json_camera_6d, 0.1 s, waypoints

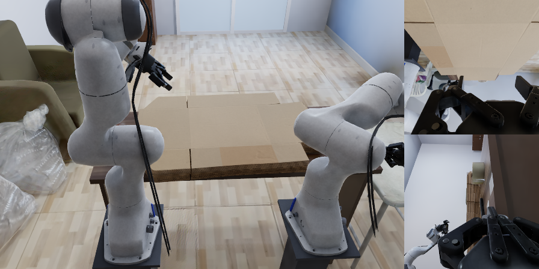R 767 59 1386, -74 -38 55, 3 80 60, 1. L -128 -208 1317, 70 55 45, -5 -59 80, 88. Camera 895, 0 -80 -60
{"right": {"position": [0.767, 0.059, 1.386], "rotation": [0.672, -0.459, 0.581, 0.030, 0.801, 0.598], "gripper": 0.001}, "left": {"position": [-0.128, -0.208, 1.317], "rotation": [-0.708, 0.589, 0.389, -0.054, -0.595, 0.802], "gripper": 0.088}}

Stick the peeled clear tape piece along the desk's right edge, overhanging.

{"right": {"position": [0.765, 0.058, 1.383], "rotation": [0.673, -0.460, 0.580, 0.031, 0.801, 0.598], "gripper": 0.000}, "left": {"position": [-0.128, -0.208, 1.317], "rotation": [-0.707, 0.588, 0.393, -0.049, -0.594, 0.803], "gripper": 0.087}}
